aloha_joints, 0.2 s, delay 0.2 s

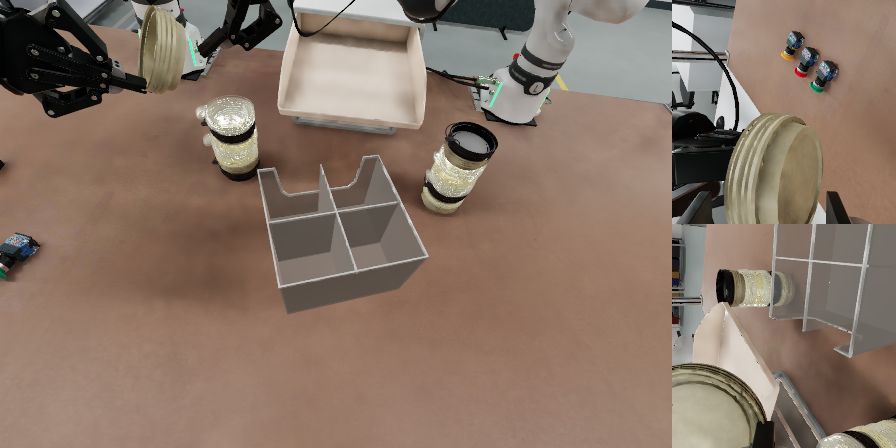R joints -1 34 8 -76 49 80 -29, 586 -250 328, -45 74 -50, 26 -42 -87, 1. L joints -42 35 -15 -82 -2 172 102, 552 -191 387, 43 -72 -55, -29 47 -83, 70. Camera 932 5 567, -59 2 -81, -9 99 9
[-0.734, 0.608, -0.256, -1.426, -0.028, 3.004, 1.779, 0.78, -0.018, 0.589, 0.136, -1.322, 0.854, 1.397, -0.512, 0.01]

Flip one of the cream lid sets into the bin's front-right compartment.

[-0.755, 0.618, -0.233, -1.413, -0.017, 3.007, 1.763, 0.78, -0.015, 0.585, 0.135, -1.326, 0.852, 1.400, -0.510, 0.00]
